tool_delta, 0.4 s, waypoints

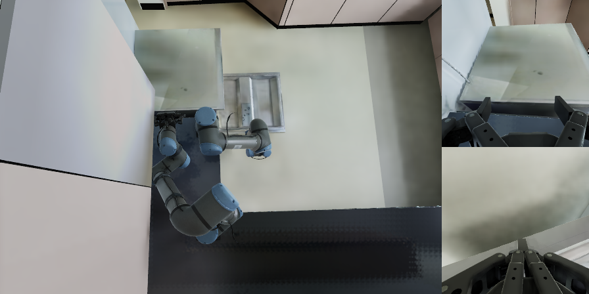R 285 2280 548, -28 75 60, -93 -36 0, 0. L -285 1342 458, -15 62 77, 99 9 12, 87. Camera 2418, 0 98 20, 100 0 0

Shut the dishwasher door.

R512501517504498491500 L500500500500500500501
